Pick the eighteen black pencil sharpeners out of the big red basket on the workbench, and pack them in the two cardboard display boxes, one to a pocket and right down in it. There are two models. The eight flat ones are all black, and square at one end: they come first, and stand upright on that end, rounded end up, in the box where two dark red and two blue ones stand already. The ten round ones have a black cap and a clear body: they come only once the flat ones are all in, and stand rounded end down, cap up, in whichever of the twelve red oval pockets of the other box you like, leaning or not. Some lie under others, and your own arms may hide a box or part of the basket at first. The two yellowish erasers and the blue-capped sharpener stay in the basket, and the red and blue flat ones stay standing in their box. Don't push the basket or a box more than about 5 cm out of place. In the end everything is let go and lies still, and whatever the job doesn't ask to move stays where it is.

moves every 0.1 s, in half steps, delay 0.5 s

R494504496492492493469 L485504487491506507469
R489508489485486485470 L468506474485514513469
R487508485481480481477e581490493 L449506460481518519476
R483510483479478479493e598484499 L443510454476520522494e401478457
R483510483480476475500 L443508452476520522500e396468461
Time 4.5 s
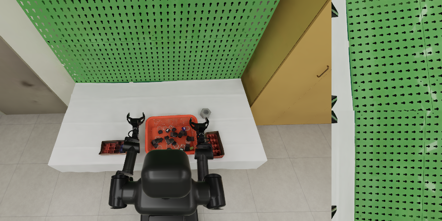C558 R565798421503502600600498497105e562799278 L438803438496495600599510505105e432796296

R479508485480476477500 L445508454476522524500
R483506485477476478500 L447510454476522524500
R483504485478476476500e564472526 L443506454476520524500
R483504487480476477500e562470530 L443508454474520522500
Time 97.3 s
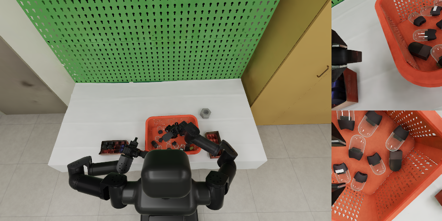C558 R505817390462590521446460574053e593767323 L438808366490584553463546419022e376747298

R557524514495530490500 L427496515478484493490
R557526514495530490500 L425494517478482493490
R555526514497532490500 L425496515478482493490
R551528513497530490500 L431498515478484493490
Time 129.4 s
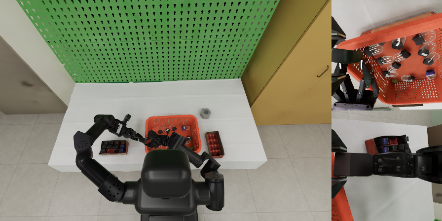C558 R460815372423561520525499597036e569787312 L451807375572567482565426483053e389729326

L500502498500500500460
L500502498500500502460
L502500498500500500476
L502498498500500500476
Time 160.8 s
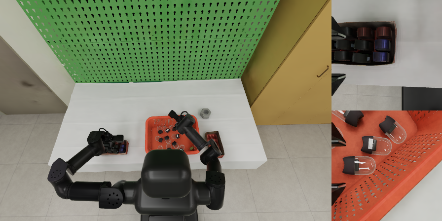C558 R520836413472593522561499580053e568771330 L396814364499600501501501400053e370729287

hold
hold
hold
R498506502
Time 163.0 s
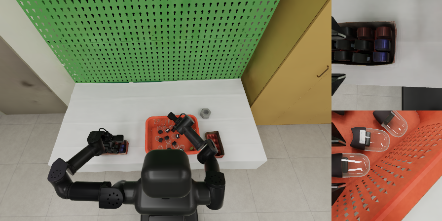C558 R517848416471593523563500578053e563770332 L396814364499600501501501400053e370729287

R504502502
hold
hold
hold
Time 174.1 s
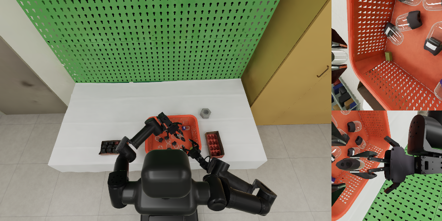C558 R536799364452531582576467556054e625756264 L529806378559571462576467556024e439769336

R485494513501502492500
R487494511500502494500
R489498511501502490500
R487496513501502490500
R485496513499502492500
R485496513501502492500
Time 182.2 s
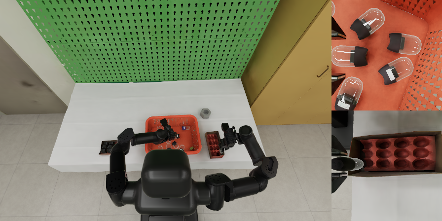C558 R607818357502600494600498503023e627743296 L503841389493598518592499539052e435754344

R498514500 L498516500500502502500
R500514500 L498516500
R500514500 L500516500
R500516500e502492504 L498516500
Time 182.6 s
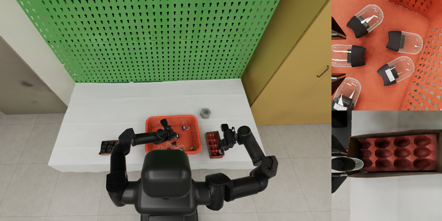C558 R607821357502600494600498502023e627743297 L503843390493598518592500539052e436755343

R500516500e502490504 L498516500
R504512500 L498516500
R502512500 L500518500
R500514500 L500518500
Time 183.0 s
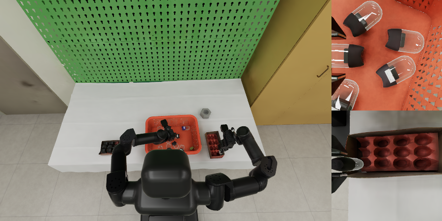C558 R608824357502600494600498503023e626743297 L503846391492598518592500538052e438756343

R500514498 L500516500500502500500
R500514500 L498510500
R502514500 L498504498
R500514500e500494504
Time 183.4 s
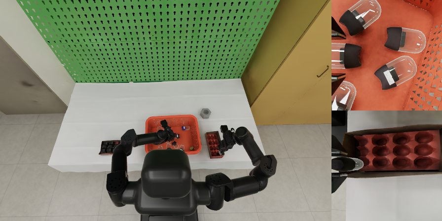C558 R608827357502600494600498503023e626743297 L503849391492598518592500538052e439758343

R500514500e502492504
R502512500
R500512500 Le496512494
R498510500 Le496512494
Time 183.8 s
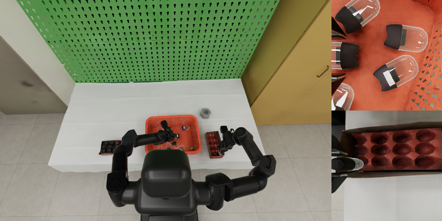C558 R608829357502600494600498503023e626743298 L503852391493598518593500538052e440758342

R500506498 L500502496
hold
hold
hold
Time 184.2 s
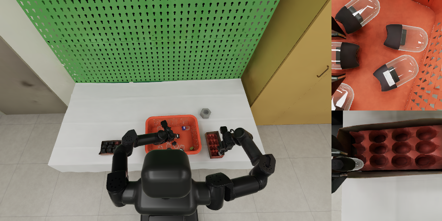C558 R608832357502600494600498503023e626743298 L503851392492598519593500537052e440759342

hold
hold
hold
hold
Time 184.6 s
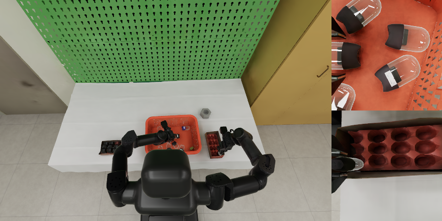C558 R608832357502600494600498503023e626743298 L503852391493598518593500537052e439760342

R498500498500500500532 L500502500500500500460
R500500498500500500532 L500502500500500500460
R500500500500500500527 L500500500500500500460
R500500500500500500510 L502500500500500500460
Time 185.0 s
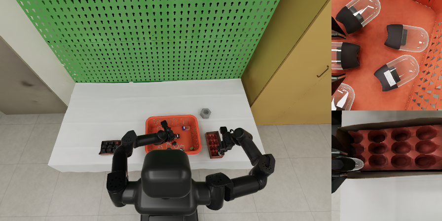C558 R608833357502600494600498503023e626743298 L503852391493598518593500537052e439760341

L502500500500500500460
L500500500500500500460
hold
hold
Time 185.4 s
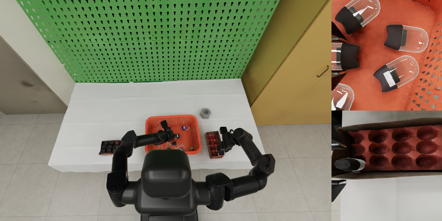C558 R608833357502600494600498503048e626743298 L502852391493598518593500538040e439760341

R500472500
R500446500
R494422506502498504500 L504464494500502498490
R487414507500496506500 L507428490
R471432514499492514500 L521422491510516497490
R457454517499488522500 L533436486518528493490
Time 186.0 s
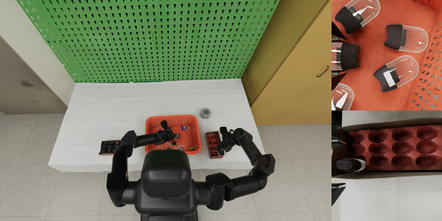C558 R608832356502600493600498503054e626743298 L502852391492598518593500538040e439760342

R449470517496486524500 L538458474518534493490
R449474519496488524500 L538470476518534493490
R449476521496488526500e489462537 L538474476518534493490
R455476519497486522500 L538474474518534493490
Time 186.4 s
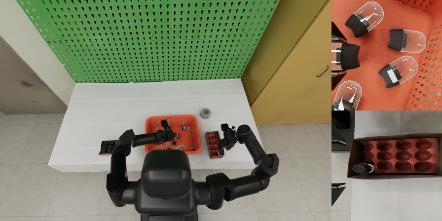C558 R606818357498600492600502505054e627739298 L504844389493598519594499535040e436757342

R456472521499486520500 L536474474518534495490
R451474519497486522500 L536474474518534495490
R453476517497486522500 L538472476518534493490e488500497
R453476517497486522500 L538472474518532493490e488502497
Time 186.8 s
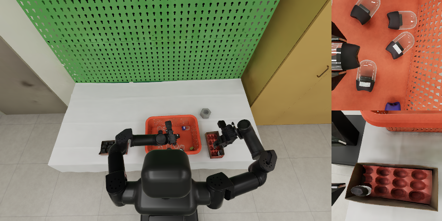C558 R595813359480597487597521513054e625737304 L511836385504594532599492512040e431754343

R451478515497486522500 L538476472517532493490
R449478513497486522500 L538476470518534493490
R449480513497486522500 L536474476520534493490
R449480515496486524500e480482529 L536474474518534493490
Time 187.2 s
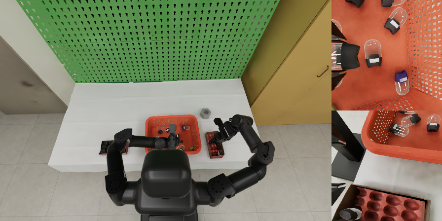C558 R585808362465592482590538521054e622731311 L519830380517589543598488486040e429751344

R447478514496484524500e478476529 L538474474518534495490
R455480513497484520500 L538474474518532495490
R449484511497486520500 L540472475518534493490e500496502
R449492507497488520500 L538474472518534493490e498496500
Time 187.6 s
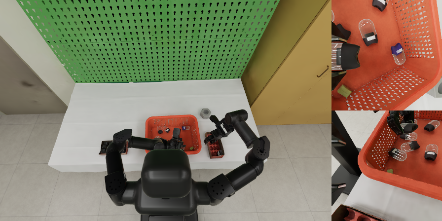C558 R575804364452584475580554527054e619729317 L527825375533581548591486461040e428750344

R452510497497492514500 L536474476518530493490
R459524489497496508500 L532478476516528495490
R469522488e493500508 L523484482510522497490
R477518490e496494506 L517488487508516499490
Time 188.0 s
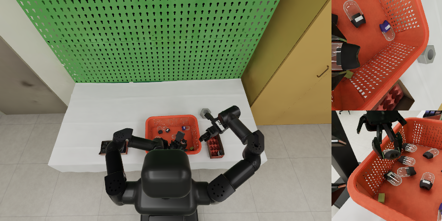C558 R564799367441574467566568532054e615727322 L535820370548573549579490439040e428748345

R485518491 L515490491508512499490
R483514491 L515490491506510498490
R485512491 L511492493504510498490
R486510493 L509492493504508498490e496506498
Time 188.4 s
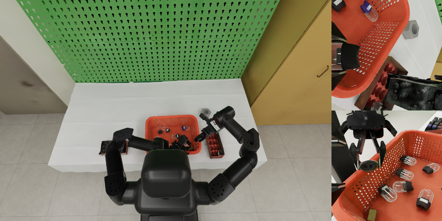C558 R555801366436567463558574534054e612729325 L542815365561565546564495423040e428747345

R486510495 L506494494504506498490e496508498
R486510495e496492504 L508494495502506498490
R486508495e496490504 L508494495502506498490
R494506496 L506494496504506498490
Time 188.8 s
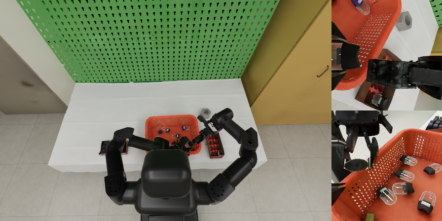C558 R552805364436567463558574534054e611729325 L545814364565562544557498418040e429745346

R496502498 L504498496
hold
hold
hold
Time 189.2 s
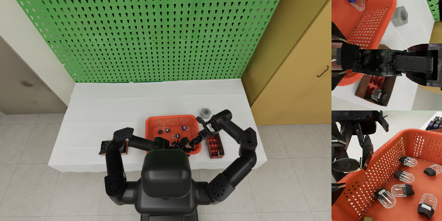C558 R549807363436567463558574534054e611729326 L546813362568560542553499415040e429746345

R496500502500500500460
R496500504500500500460
R496500504500500500460
R498500502500500502475
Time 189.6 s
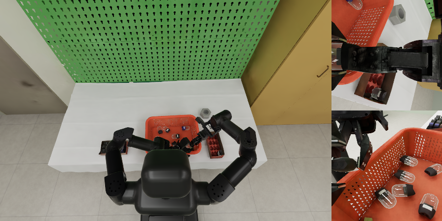C558 R549807362436567462558574534054e611728326 L547812362569559542552500414040e429746345

R498498502500500502477
R498498502500500500477
R498498502500500500477
hold
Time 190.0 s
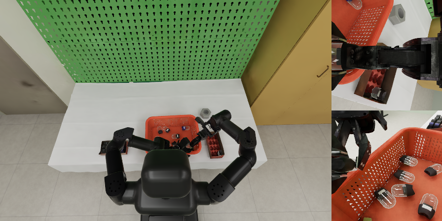C558 R548808363437568462558574534024e610728326 L547812362569559542551500414040e429746346

hold
hold
L500498500500500500514
L500498500500500500514
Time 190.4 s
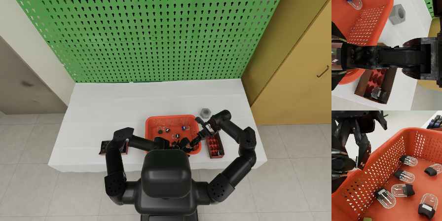C558 R548808363436567462558574534024e610729326 L547812362569559542551500414040e429746346

L500498500500500500512
hold
hold
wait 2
L482490493
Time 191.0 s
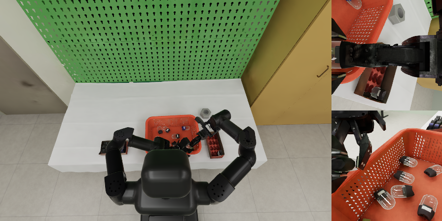C558 R548807363436567462558574534024e610729327 L547812362569559541551500414050e429745346

L467478486500500502500
R514490505 L446478492499508508500
R527480512502502496490 L436482502499514512500
R543482515505508488490 L432496524501518516500
R553488512505510484490 L436510534503522520500
R554492506505512480490 L437520544503524522500
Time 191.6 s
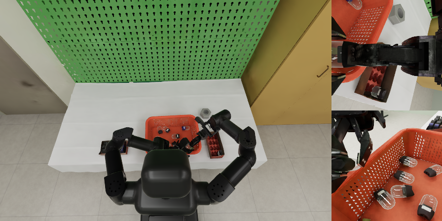C558 R548807363436567462558574534024e610728327 L545811361569559541551500414052e427744345

R554498504505514478490e517474481 L439520548503524520500e480466495
R554498502505514478490e517472479 L439520550503524520500e484472495
R558500502506512476490 L439522546503522522500
R554498502506512476490 L439522546503522522500
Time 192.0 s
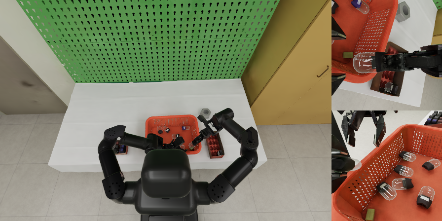C558 R555805365439571466563570534024e612726325 L533809360568566532540503408052e418736344

R554500500506514476490 L439522544501524522500
R554502500505514478490 L441522544501524522500
R556504500505514478490 L441522544503524522500
R554506500505514478490 L441524542503524522500
